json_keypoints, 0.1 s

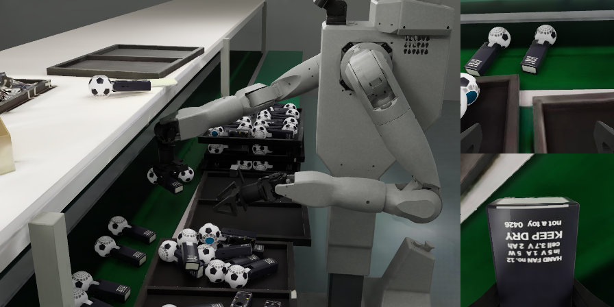R 678 0 90, -1 -4 -100, 64 77 -4, 45. L 444 257 141, 93 1 -36, 0 -100 -3, 89. Camera 195 1792 880, 13 -93 -34, -99 -14 0
{"right": {"points": [679.6, 4.4, 209.7, 657.3, -24.8, 91.0, 698.8, 24.7, 88.6]}, "left": {"points": [332.4, 255.6, 184.0, 444.4, 202.4, 139.5, 444.6, 311.4, 143.0]}}

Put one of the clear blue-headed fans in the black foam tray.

{"right": {"points": [629.4, -21.4, 231.8, 620.7, -35.1, 112.4, 633.8, -20.1, 111.4]}, "left": {"points": [331.4, 257.4, 182.8, 443.4, 204.2, 138.2, 443.5, 313.2, 141.8]}}
